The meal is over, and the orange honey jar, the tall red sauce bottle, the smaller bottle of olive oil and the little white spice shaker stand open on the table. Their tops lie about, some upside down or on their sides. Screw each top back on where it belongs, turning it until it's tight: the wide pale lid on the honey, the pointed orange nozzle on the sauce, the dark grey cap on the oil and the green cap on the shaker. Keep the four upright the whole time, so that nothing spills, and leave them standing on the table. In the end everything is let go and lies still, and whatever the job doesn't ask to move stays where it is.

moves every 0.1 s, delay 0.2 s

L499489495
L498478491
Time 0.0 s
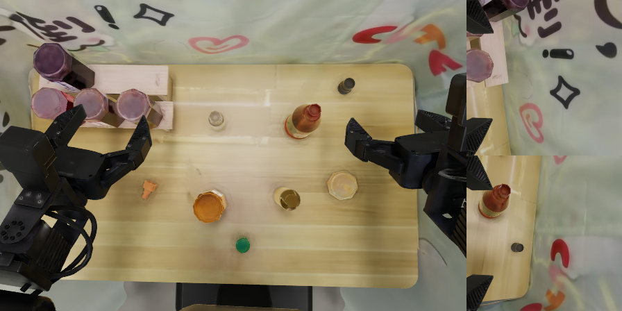C585 R553633279490582556599503513103e564578166 L444631281515558580599498483103e426557149

R501503501 L497460481500500496500e480459483
R501506502 L497447473500500492500e477440479
R504519506499498499492e516502507 L502461473499501480492
R507529511499497499492e523504512 L507482476498501467492
R514535514498497498486 L502500483495500464486e480488504
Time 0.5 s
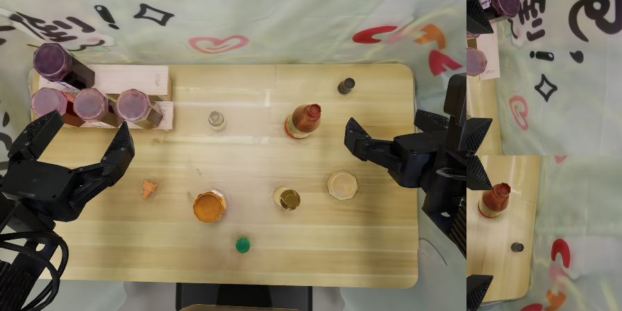C585 R553636280489582556599504514102e566579167 L446611273526553581596481482102e420545144

R512536514498497499489 L502509488494502464490e466502513
R510538518498496499485 L508515490493508465485
R509541520497495498489 L509516493493509465489
R511544527497493498483e528510537 L511517495493512467483
R513548532497492498487e529509544 L513519494492515467487
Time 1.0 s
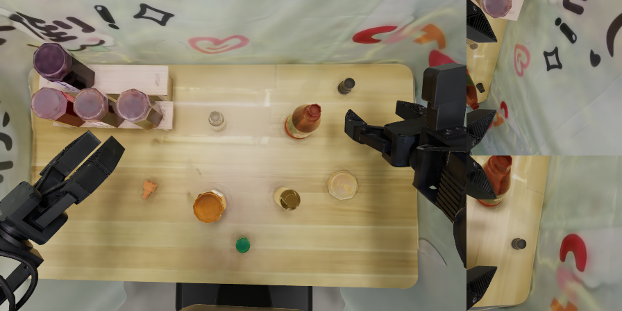C585 R558655287488585552598502520082e575582177 L451613266561529573559422482082e409545150

R516544532498492497484 L512518496494516474484
R511538529498493498490 L510517499496515480490
R507525520498495498492 L509510502498510487492
R505514514499497499500 L507507505499506493500
R502506507 L505502503500503497500
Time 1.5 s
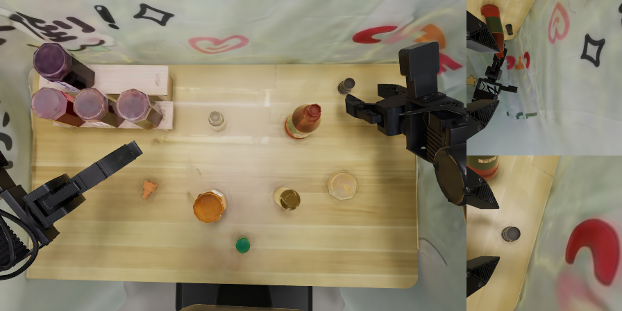C585 R563675300484587546595500532062e583586194 L457621263584503554515403482063e397559166

R502502502 L501501502
hold
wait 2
R498505503
R496509506
R492518510500501500492
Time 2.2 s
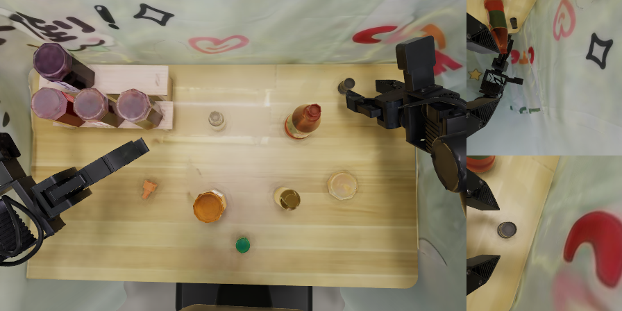C585 R563677302484587546594500533060e583587199 L458621263586501552512403481061e395562170

R490524514500501500492
R490524513500501501493
R494520513
R497514508500500500491
R497509505500500500491
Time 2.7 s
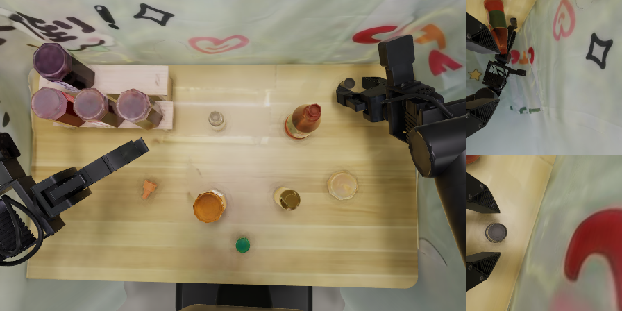C585 R560688308484587546595500532052e580589205 L458622263586501552512403481061e395562170

R498504503500500500460
R498502502500500500460e504499505
R499501501500500500463e505498504
R501501500500500499472
R501501499500500500472
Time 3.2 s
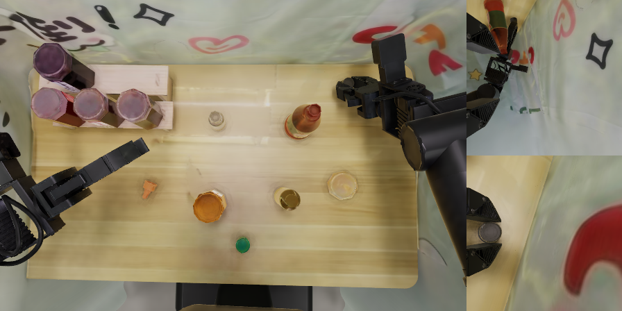C585 R559690309484587546595500532029e579589208 L458622263586501552512403481061e395562170

R500501499499500500472
hold
hold
hold
hold
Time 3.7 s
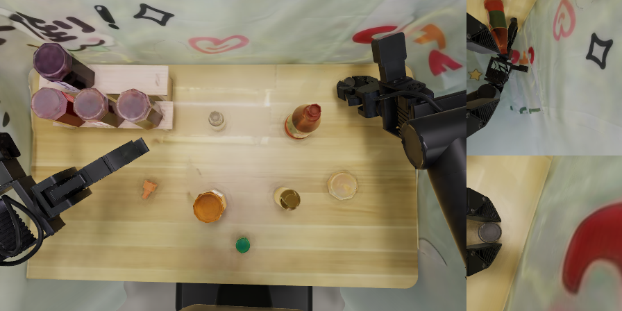C585 R559690309484587546595500532029e580589207 L458622263586501552512403481061e395562170

R501489494
R503477489
R504455483502497499490
R502441477502494497490
R492435474504486494490
R482435475505479491490
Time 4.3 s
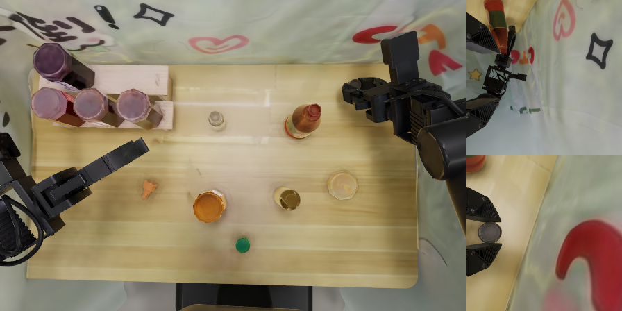C585 R560674303484588545593498536029e587585201 L458622263586501552512403481061e395562170

R472439474506471488490
R466442475508466487490
R462450475509462486490
R461456476509461486490
R461463480511460486490
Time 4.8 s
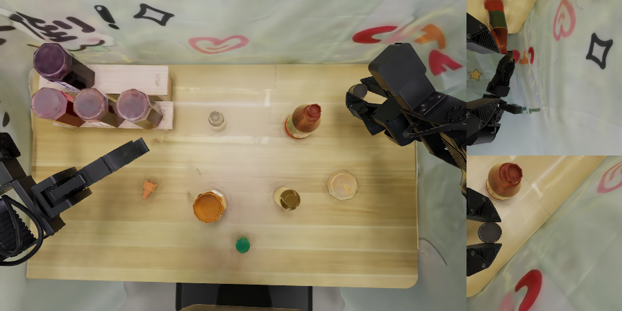C585 R547644291479586547561474575029e607570200 L458622263586501552512403481061e395562170

R462469483513460486490
R463477483513461487490
R464481484513462488490
R465486485514462487490
R466489486516463487490
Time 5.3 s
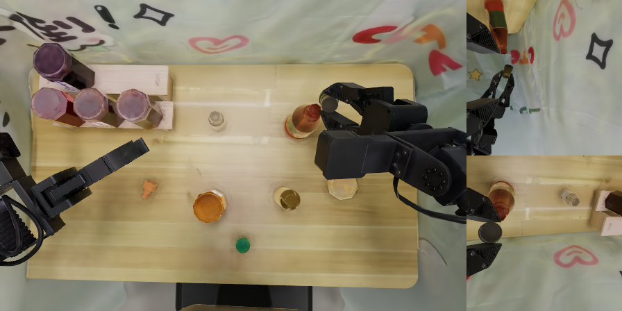C585 R528629282466581548492447584029e620555215 L458622263586501552512403481061e395562170

R468493487517464488490
R469495488518465488490
R470496490520466487490
R469496490520466488490
R468497491521466489490
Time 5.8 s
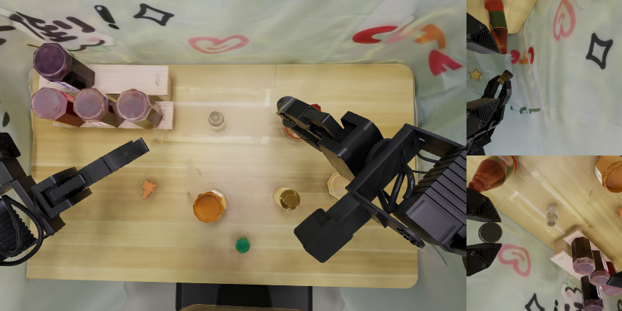C585 R511624275452574547435434537029e620553221 L458622263586501552512403481061e395562170

R469497494524467489490
R467498493525468489490
R467498492525469489490
R466498493527470490490
R467499494528471490490e484516516
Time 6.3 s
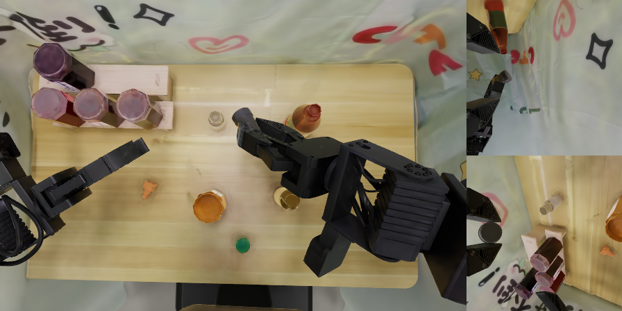C585 R495623270438565544421449465029e616557229 L458622263586501552512403481061e395562170

R466501492528472490490
R466500493528473491490
R468501494525477492490
R472502496522481493490
R478504498514488496490
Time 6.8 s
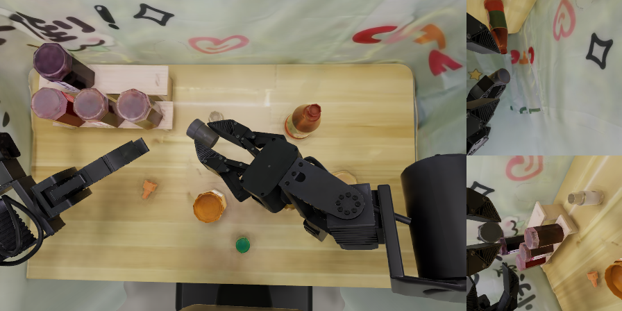C585 R478623266427554542447493416029e608564237 L458622263586501552512403481061e395562170

R484506502507494498490
R492504502502498499490
R497501501
hold
hold
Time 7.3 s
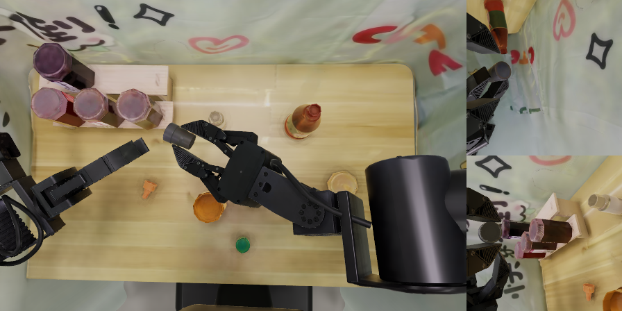C585 R472625266424551540457506410029e602567242 L458622263586501552512403481061e396562170

hold
L504503501496498495495
L508506502492496490495
L516508506491495487491
L521508511491495487493
L522504513494497492495
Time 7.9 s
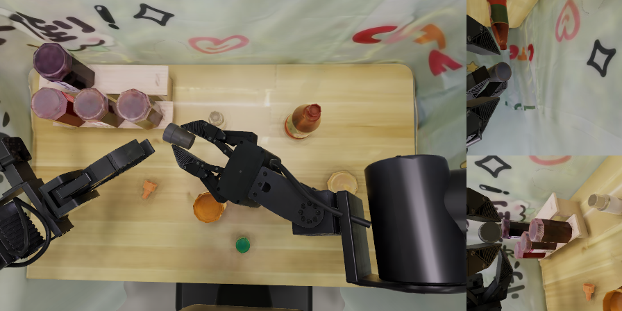C585 R472625266424551540457507410029e602567242 L461624264583496555501401490056e398565171

L519500514498499497500
L512497510500499499493
L508496506501499499493
L505498503500500500460
L503499502500500500460
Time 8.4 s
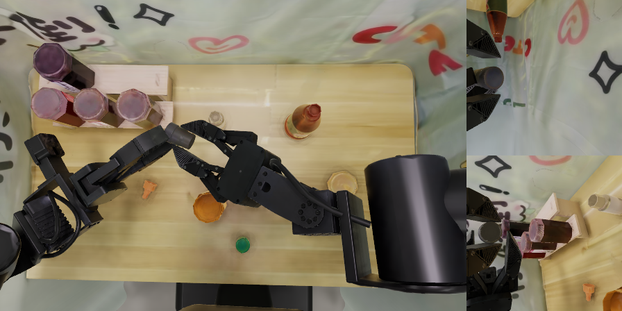C585 R472625266424551540457507410029e602567242 L468625269581492558494400495046e403571173

L501498501500500500464
L501499501500500500469
L501499501500500500469
L501499500500500500469
R499499499500499500528
R500499499500499500528
R500499499500500500524
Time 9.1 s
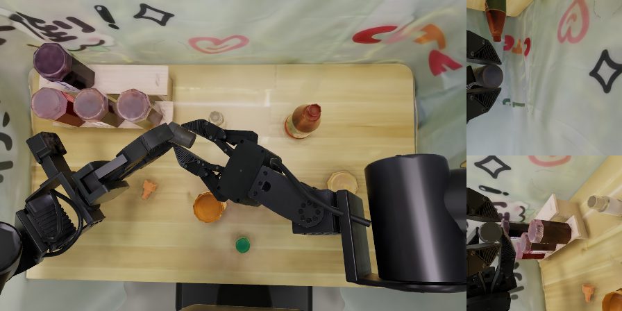C585 R472625266424551540457507410030e602567242 L469624269581493558494400495032e403571173

R501501500500500500510
R509496495504497496500 L499497498504502504490
R516491491507495493500 L497494496507503508490
R526485491514488485500 L504485501516507518490
R533482493520481478500 L514479505524512527490
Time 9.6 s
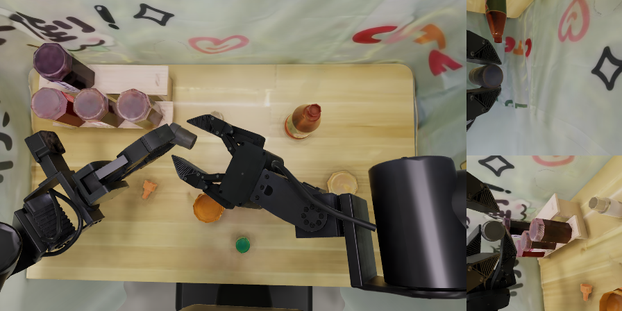C585 R474623264425553539461513409055e603563245 L469623269583495556500400490032e401570173

R534479497522477476500 L520474508528515527490
R534480498522476476500 L522475507528517525490
R536482498520475476500 L526479504529519524490
R536485496518474475500 L528480503530520523490
R539489498516474475500 L532488496529522519490
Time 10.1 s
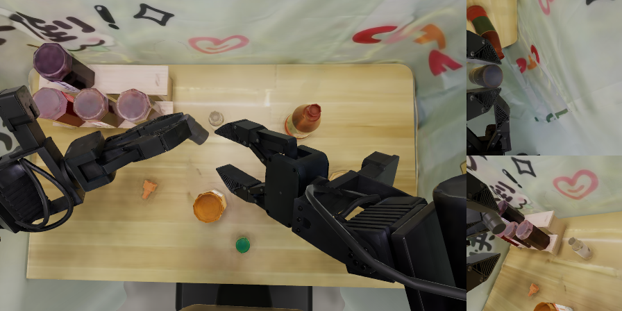C585 R492615260436570532513551415055e603545257 L478614271592517535535426443032e394566177

R540492497513473475500e466405551 L535493492528523517490
R548502498508474474500e457389542 L542508480526524515490
R553506505506474472500 L548518472526525513490
R556515504501481472500 L549528463520522510490
R549518501498486476500 L546532462515519507490
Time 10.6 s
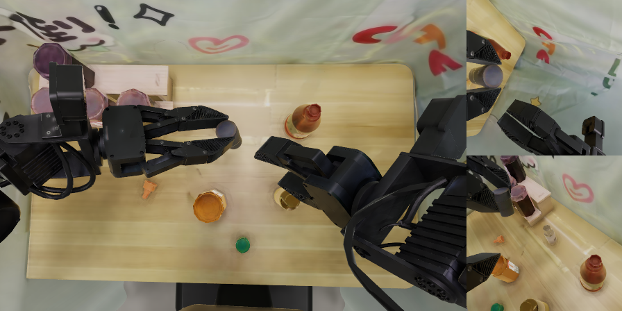C585 R513616255459589518570543443055e589512275 L497618264592538510520475405032e389568190

R542521499495491480500e461466505 L542538460511515504490
R539523499494493482500e464479505 L541539460509513503490
R533521501494495484500 L535536463506510503490
R528518500495497487500 L530529470505508502490
R517512501497498492500 L520520481503505501490
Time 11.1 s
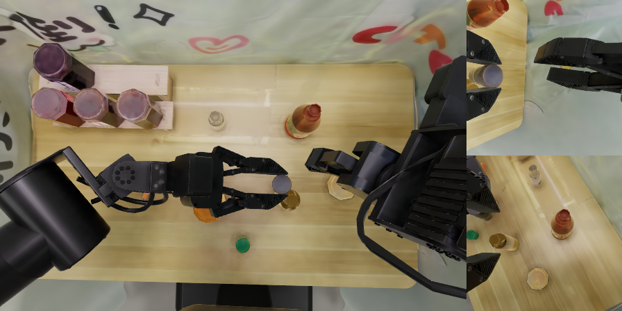C585 R534626253491600503589509455055e572492278 L518636244588547494496497400032e397577196

R511509499498499495500 L513513488502503500490
R505505500e506508501 L505506496
R502502500e509506500 L501503498
hold
hold
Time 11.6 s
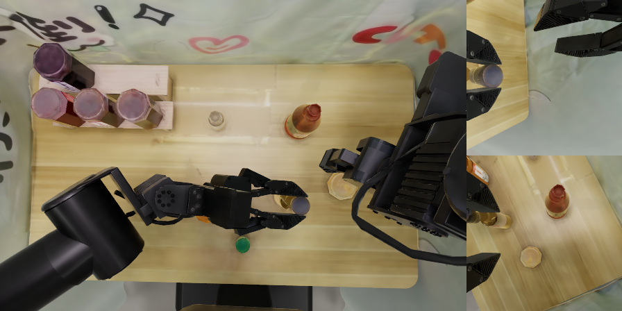C585 R539630253500600500590500457055e569493280 L524642238587548492490500400032e402581196

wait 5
L500503501
L499506501
L498507501
L498507501
L499507501
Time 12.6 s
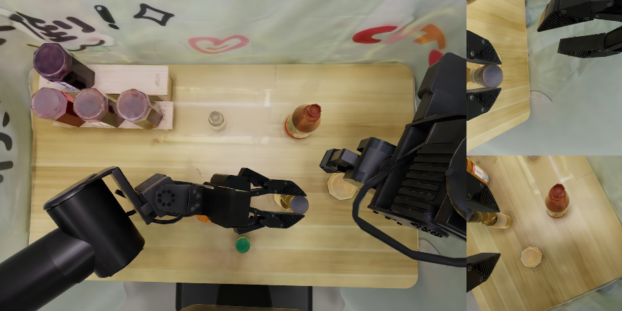C585 R539630253500600500590500457055e570494280 L523644239587548492490500400032e403581196

L499507501
L499505501
L500505500
L500506500
L500506500
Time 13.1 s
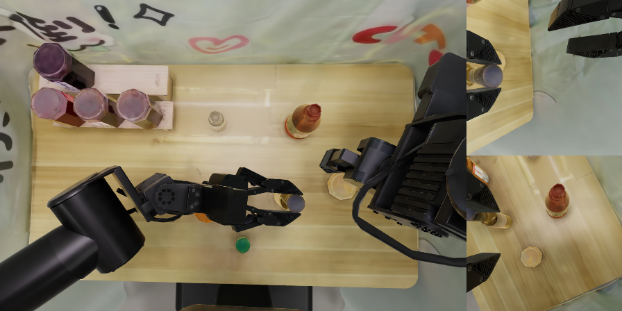C585 R539630253500600500590500457055e570494280 L523647239587548492490500400032e403582197

L500506501
L501506500
L501507500
L500508500
L500505501
